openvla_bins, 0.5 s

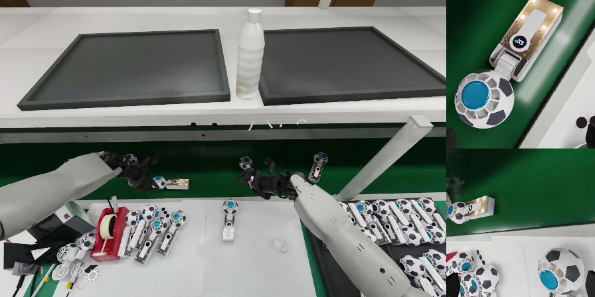R 91 138 781, -61 12 78, 70 54 46, 89. L -303 137 858, 42 41 81, 56 58 -59, 89. Base. Camera 862, 0 -63 -78

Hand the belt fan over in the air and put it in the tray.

128 128 128 128 128 128 252 107 121 134 141 151 150 255 128 128 128
